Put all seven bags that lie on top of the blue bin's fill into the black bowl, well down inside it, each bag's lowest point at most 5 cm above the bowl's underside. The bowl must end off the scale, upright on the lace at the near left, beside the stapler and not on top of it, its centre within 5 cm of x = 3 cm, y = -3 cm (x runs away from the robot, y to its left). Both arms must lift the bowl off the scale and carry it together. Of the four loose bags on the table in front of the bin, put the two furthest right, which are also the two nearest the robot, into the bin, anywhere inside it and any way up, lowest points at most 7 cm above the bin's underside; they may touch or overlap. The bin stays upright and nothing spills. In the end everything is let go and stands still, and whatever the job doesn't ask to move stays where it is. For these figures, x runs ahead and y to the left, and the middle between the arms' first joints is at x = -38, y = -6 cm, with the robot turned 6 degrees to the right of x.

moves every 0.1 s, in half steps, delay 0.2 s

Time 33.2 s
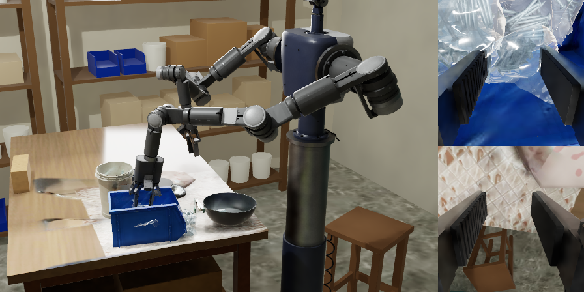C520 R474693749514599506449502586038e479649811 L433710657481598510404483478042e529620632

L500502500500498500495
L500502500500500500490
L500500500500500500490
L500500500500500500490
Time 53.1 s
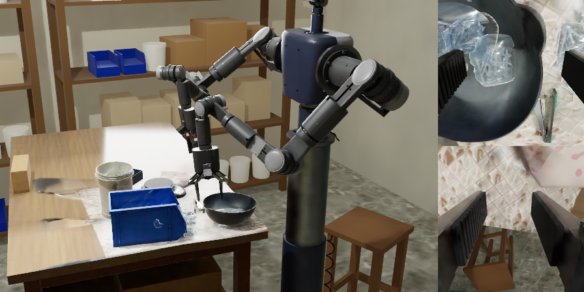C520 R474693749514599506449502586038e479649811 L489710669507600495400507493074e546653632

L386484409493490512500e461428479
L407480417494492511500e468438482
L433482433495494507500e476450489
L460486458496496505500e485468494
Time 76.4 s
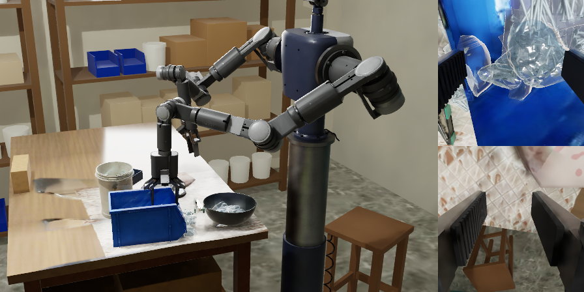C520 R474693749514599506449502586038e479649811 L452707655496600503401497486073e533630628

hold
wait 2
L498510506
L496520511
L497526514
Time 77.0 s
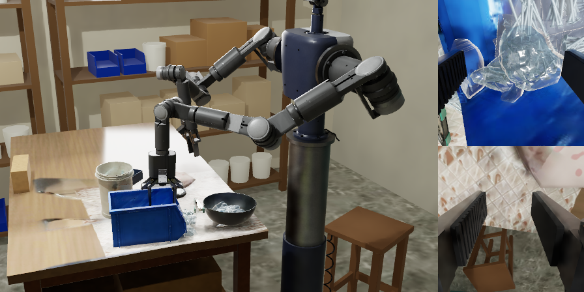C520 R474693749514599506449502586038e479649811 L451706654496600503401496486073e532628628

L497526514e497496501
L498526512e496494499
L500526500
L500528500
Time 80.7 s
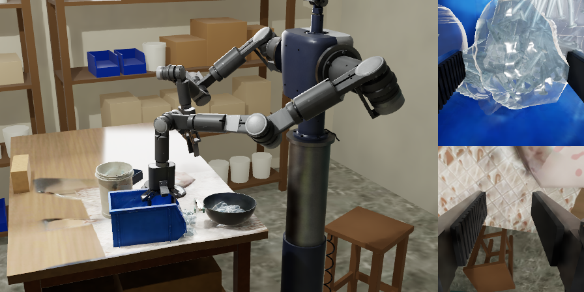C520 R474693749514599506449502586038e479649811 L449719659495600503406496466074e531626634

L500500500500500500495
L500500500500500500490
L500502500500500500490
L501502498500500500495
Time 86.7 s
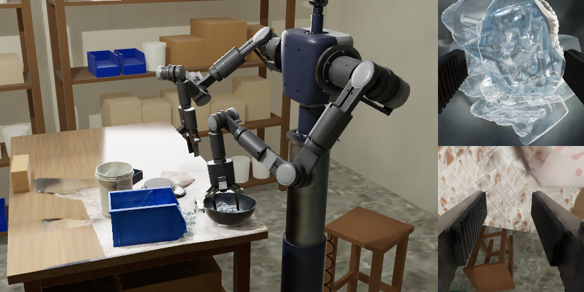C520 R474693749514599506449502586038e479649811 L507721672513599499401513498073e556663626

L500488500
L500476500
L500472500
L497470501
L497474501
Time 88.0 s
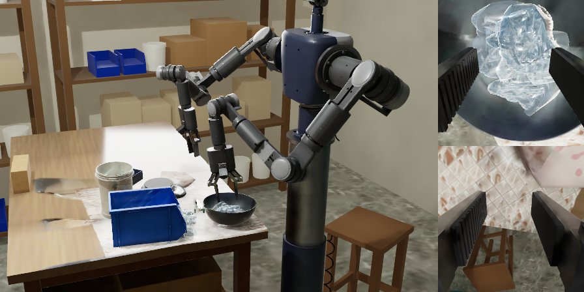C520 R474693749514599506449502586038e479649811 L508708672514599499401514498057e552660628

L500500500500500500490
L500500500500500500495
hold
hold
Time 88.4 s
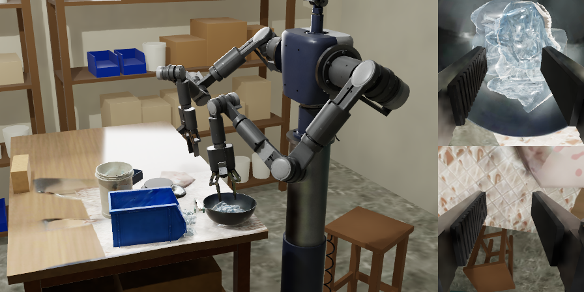C520 R474693749514599506449502586038e479649811 L508708673514599499401514498044e552660628

hold
hold
L487500500e494494500
L456500499503496503500e482480498
L416496497505490508500e469462493
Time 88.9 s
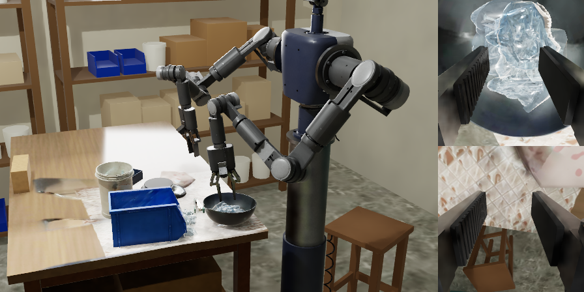C520 R474693749514599506449502586038e479649811 L507708673514599499401514498041e551659628

L383492489507484511500e457446490
L360484480508482514500e450432492
L352478473508482514500e449426494
L357472466507482515500e453424495
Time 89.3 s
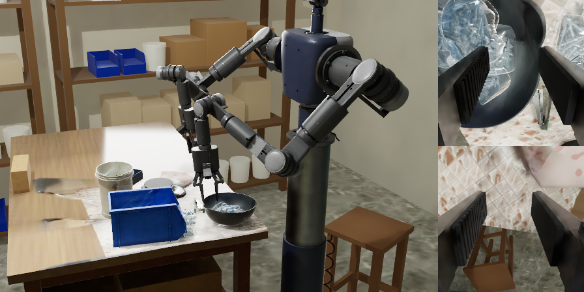C520 R474693749514599506449502586038e479649811 L488708672507600505401508491041e545651626

L374468466507484515500e462432494
L403470468506488513500e472444496
L441480480504492508500e484466498
L476490491e494484500
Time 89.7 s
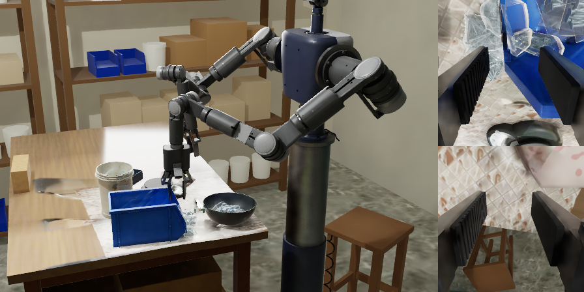C520 R474693749514599506449502586038e479649811 L461703666496599511402498480041e537638625

L494496498
hold
hold
hold
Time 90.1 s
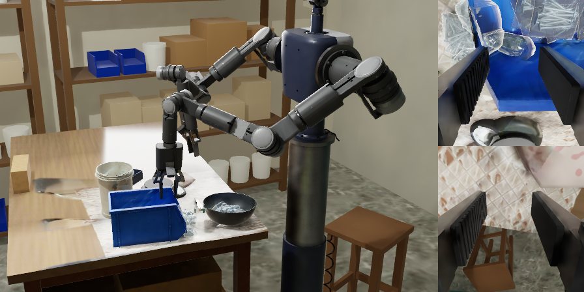C520 R474693749514599506449502586038e479649811 L455701664493599512403496477041e535634625

L501512503503500497500
L501524503504500495500
L503528503503500492500
L502528505505500493500e491478495
L501516503e492478486
L501516492500498496500
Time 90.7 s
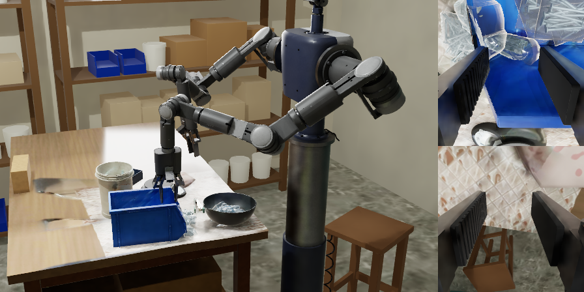C520 R474693749514599506449502586038e479649811 L456706666497599516403501478041e534633627

L501524498502498494500
L502528505503500492500
L502528505505500493500e487472512
L500516504e491476501
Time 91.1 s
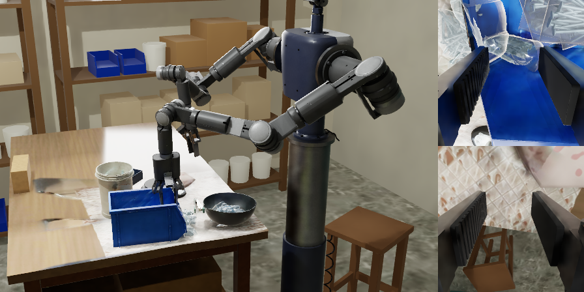C520 R474693749514599506449502586038e479649811 L456710665500599517403505477041e533630626

L501516496
L503524497
L503528499
L504528500
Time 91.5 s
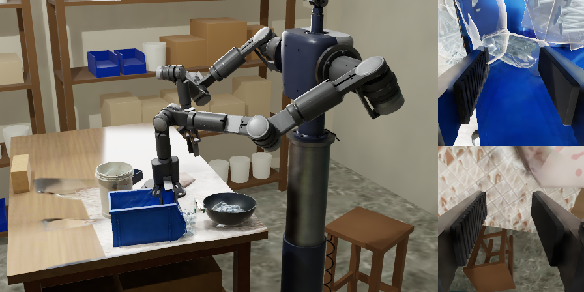C520 R474693749514599506449502586038e479649811 L456714667502598520403507477041e532627627

L504520500
L504516501
L502510501501500498495
L502506501499500497495
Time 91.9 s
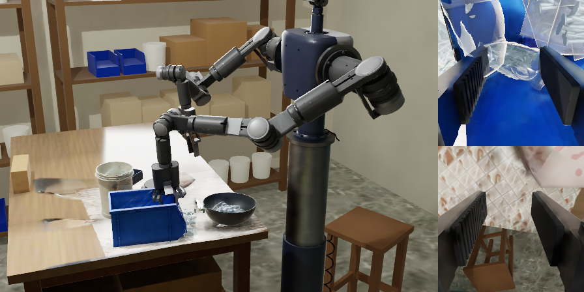C520 R474693749514599506449502586038e479649811 L456718666502598519403507477041e532628628

L502502501498500499495
L503502499500500500490
L503502499500500500495
L502504501500500500490
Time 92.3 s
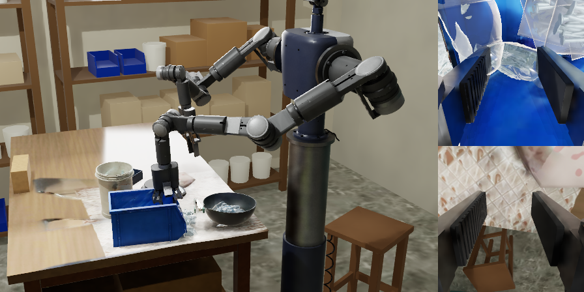C520 R474693749514599506449502586038e479649811 L455718666502598519403506477035e532627629

L504504501501500498490
L504504500501500498495
L503502499500500500490
L503502499500500500495
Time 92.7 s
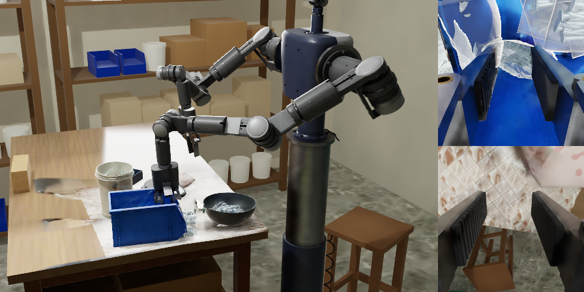C520 R474693749514599506449502586038e479649811 L455719666502598519403506477027e532627629

L503502499500500500495
L503494499500500500495
L501486496500500500505
L498478495
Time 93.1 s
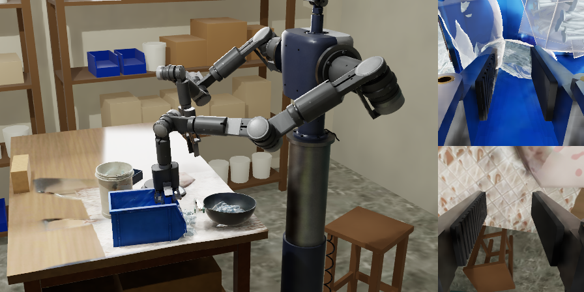C520 R474693749514599506449502586038e479649811 L456718666502598519403506478026e532628628

L498472493
L496474492
L498476489e497486486
L499476485
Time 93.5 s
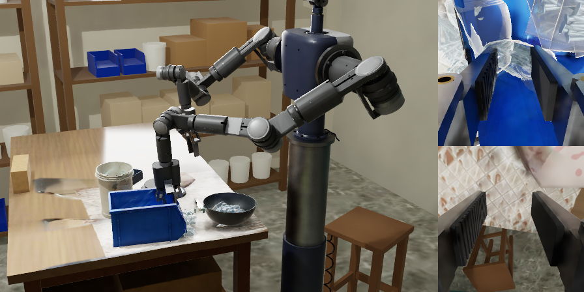C520 R474693749514599506449502586038e479649811 L457716665503598519403508477026e532627627

L500476477
L499476478
L499486487
L499484487
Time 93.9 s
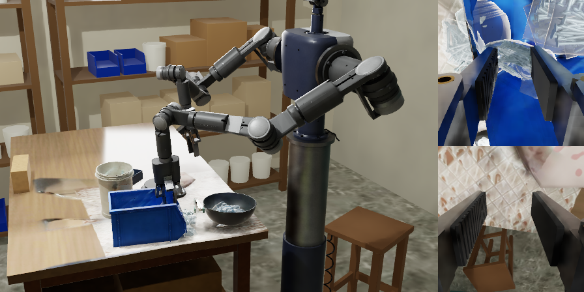C520 R474693749514599506449502586038e479649811 L457711662503598519403508478026e532626623

L502480484
L501476481
L499476480
L499484487
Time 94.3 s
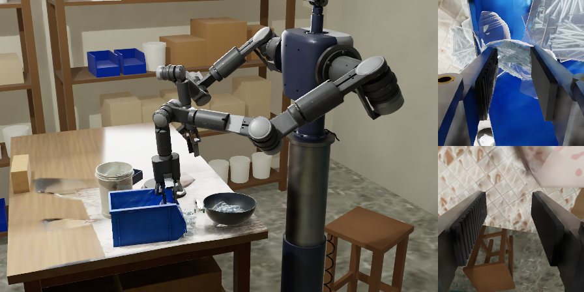C520 R474693749514599506449502586038e479649811 L458708659503598519403508478026e532625620

L498494495
hold
hold
hold
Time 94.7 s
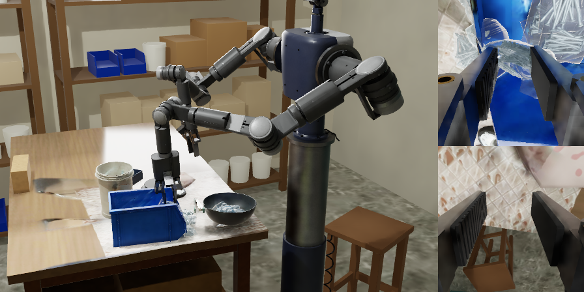C520 R474693749514599506449502586038e479649811 L458705657503598519403507477026e533625618

L507498505e499502502
L524500522497504497500e503510503
L547502541494508493500e505520510
L571504560492512493500e511534510
L593504571490516492500e516544510
L610504572488516493500e517548511
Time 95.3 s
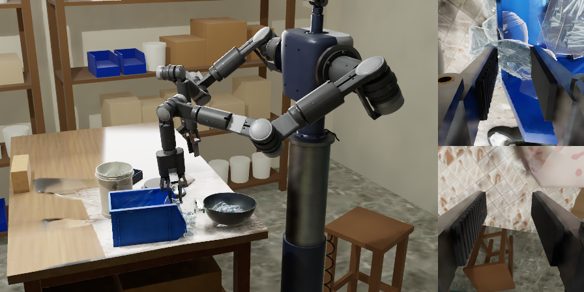C520 R474693749514599506449502586038e479649811 L464704663506599515403510480026e534628619

L620502572489518496500e521552512
L624500563491518497500e523552513
L617498552491516497500e521546512
L603498540492516497500e519538513
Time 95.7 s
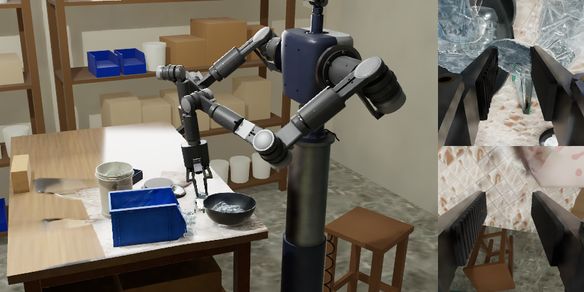C520 R474693749514599506449502586038e479649811 L488704677512599506401513490026e537637621

L579496529496512499500e516530510
L549498518498506499500e511518504
L519500507e504508501
L504500500
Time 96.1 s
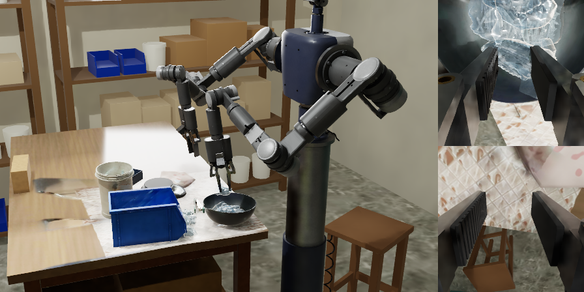C520 R474693749514599506449502586038e479649811 L506704684514599500401514497026e540644623

hold
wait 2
L500512500
L500524500
L502528501e524540522
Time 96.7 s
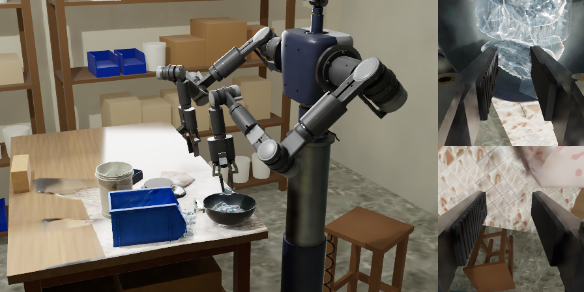C520 R474693749514599506449502586038e479649811 L508704685514599499401514498026e541645624

L502530501e529550530
L507532511
L504530506
L502524501e523534524
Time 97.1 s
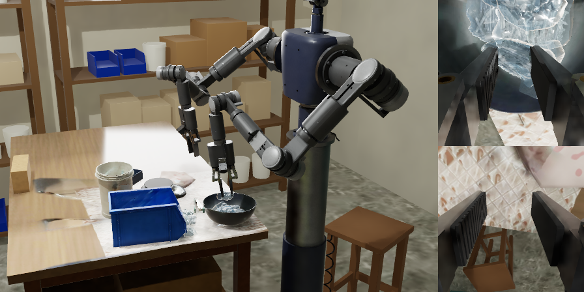C520 R474693749514599506449502586038e479649811 L507709684514599499401514498026e545651627

L503524499e529540532
L507528509
L504530506
L502522501e520524520
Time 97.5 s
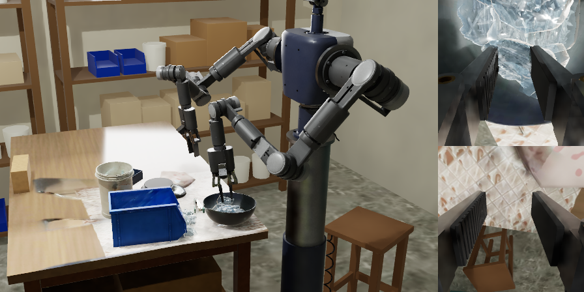C520 R474693749514599506449502586038e479649811 L507715684513599499401513498026e549657631

L503514499e523526525
L505512508
L502506505500500500514
L502502501500500500514
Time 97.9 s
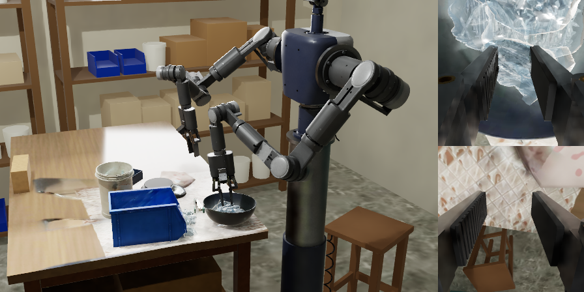C520 R474693749514599506449502586038e479649811 L508719684514599499401514498026e552661634

L500500500500500500511
hold
hold
hold
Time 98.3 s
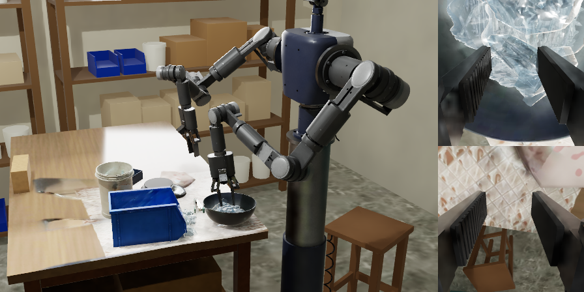C520 R474693749514599506449502586038e479649811 L508719684514599499401514498038e552661634

hold
L500488500
L500476500
L499472502
L497470501e498500516
L497474501e501502515
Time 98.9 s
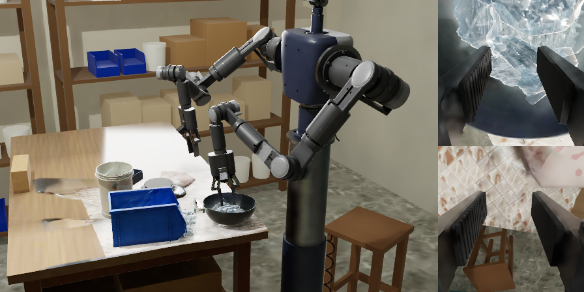C520 R474693749514599506449502586038e479649811 L508717684514599498401514498038e552661635

L498474506502500501511
L501472503502500501511
L499470502500500500509
L497478501
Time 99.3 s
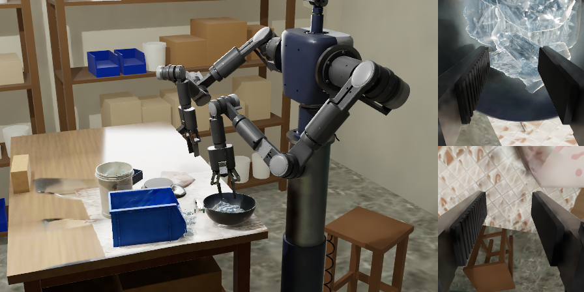C520 R474693749514599506449502586038e479649811 L508711684514599499401514498044e551660637

L497490501
hold
hold
hold
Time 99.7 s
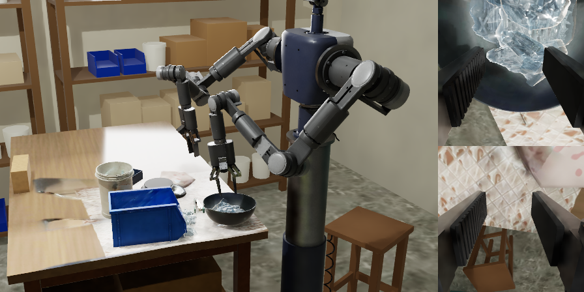C520 R474693749514599506449502586038e479649811 L508708684514599499401514498048e550658638

L484502503501502503500e494494498
L445506505502506505500e477474498
L399510503504510508500e458448499
L368506498502510511500e446428501
L362500487501510515500e446422501
L379496481499508515500e457432501
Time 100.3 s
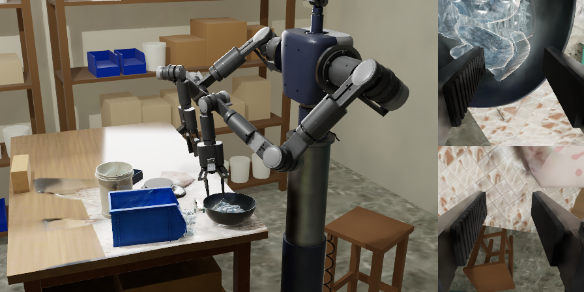C520 R474693749514599506449502586038e479649811 L493710686509600501401509504048e545652637

L421494482499504508500e471452502
L467494490e489480502
L492498497
hold
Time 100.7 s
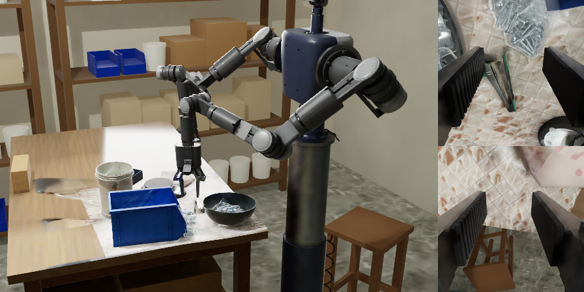C520 R474693749514599506449502586038e479649811 L473710683502600501400502509048e537641638

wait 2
L496510499
L494522500501498498500
L494528500501496496500
L494528500502496494500
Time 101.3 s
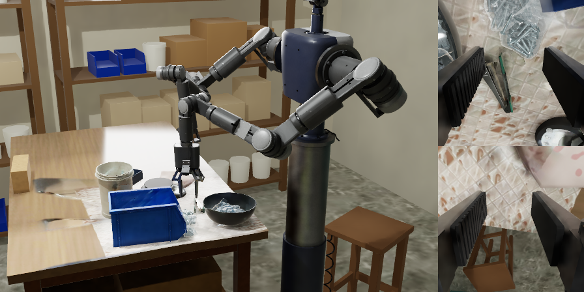C520 R474693749514599506449502586038e479649811 L472711683502600501400502509048e537640638

L494528500
L494526500501498496500
L496520500
L497520497
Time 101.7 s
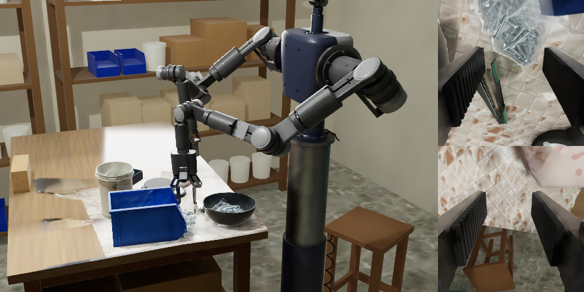C520 R474693749514599506449502586038e479649811 L470717683505600503400505507048e536639640

L499526497
L501530498
L503530499
L502528501
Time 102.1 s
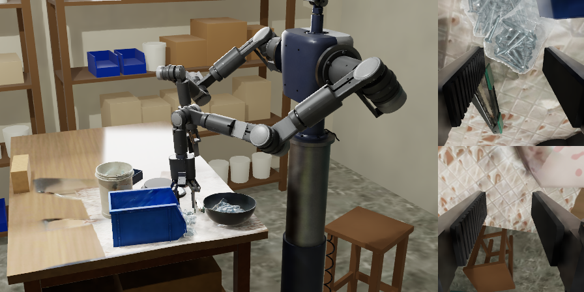C520 R474693749514599506449502586038e479649811 L469721683505600503400505506048e535637640

L502518501
L501512498
L500510500
L500506500500500500495
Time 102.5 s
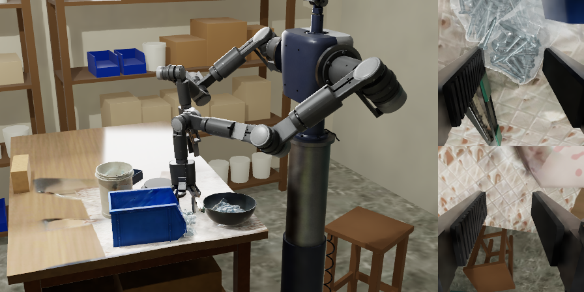C520 R474693749514599506449502586038e479649811 L469726683505600503400505506048e536638641

L500502500500500500495
L500500500500500500495
L502500501500500500490
L502500501500500500495
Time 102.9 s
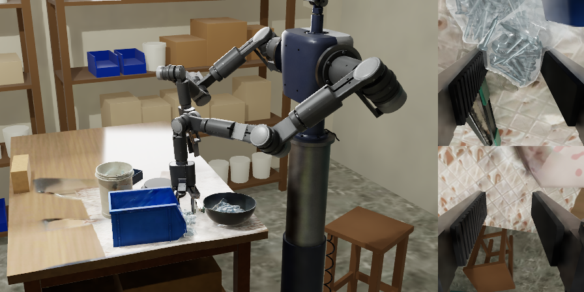C520 R474693749514599506449502586038e479649811 L469727683505600503400505506044e536638641

L500502500500500500490
L500500500500500500490
L500500500500500500495
L500500500500500500495
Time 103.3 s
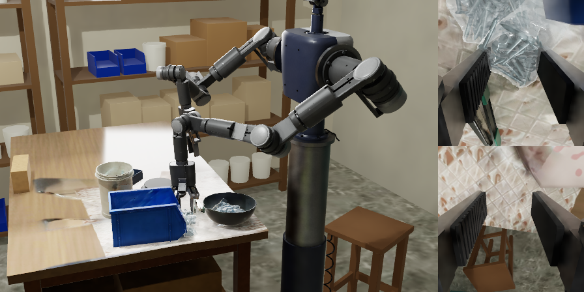C520 R474693749514599506449502586038e479649811 L469727683505600503400505507038e536638641

L500492500500500500495
L500484500500500500505
L500476500
L498472499
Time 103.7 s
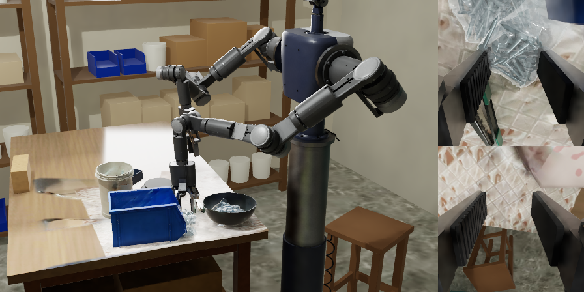C520 R474693749514599506449502586038e479649811 L470726683506600503400505507037e536638641

L496474499
L498476493
L502474490
L500474487
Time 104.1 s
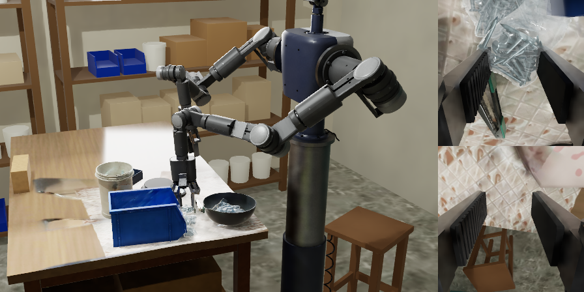C520 R474693749514599506449502586038e479649811 L470722683506600503400506507037e535637640

L499472487
L501472485
L501474485
L499484491
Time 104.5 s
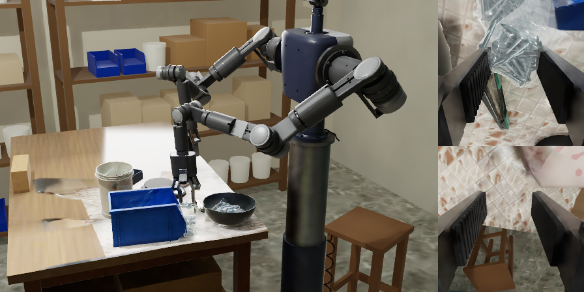C520 R474693749514599506449502586038e479649811 L471716681506600503400506507037e535636637

L499484491
L502478490
L500474487
L500472487
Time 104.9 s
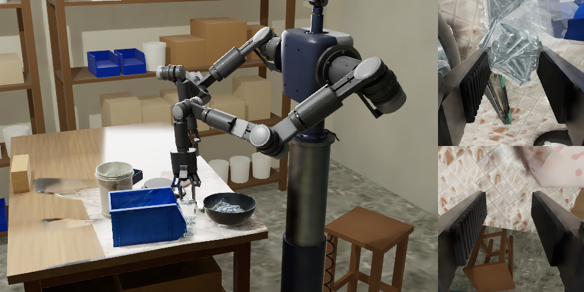C520 R474693749514599506449502586038e479649811 L472712679506600503400506507037e535636634

L501472485
L501472485
L499484491
L499484491
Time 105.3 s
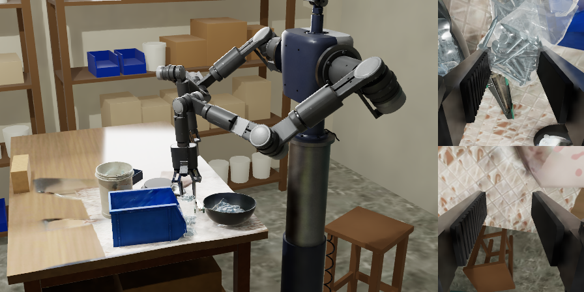C520 R474693749514599506449502586038e479649811 L472707676506600503400506507037e535635632

L502476490
L500472487
L500472487
L501474485
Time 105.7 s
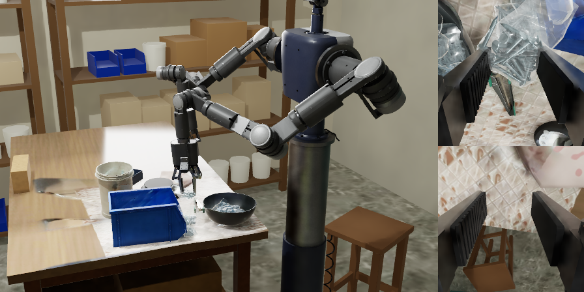C520 R474693749514599506449502586038e479649811 L473702674506600503400506507037e534634629

L500474487
L499484491
L497492497
hold
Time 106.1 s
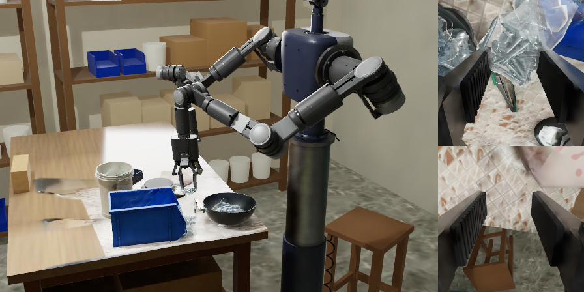C520 R474693749514599506449502586038e479649811 L473698672506600503400506507037e534633627

hold
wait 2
L492506493e499498497
L471518470499506504500e498492493
L448530445497514508500e497488486
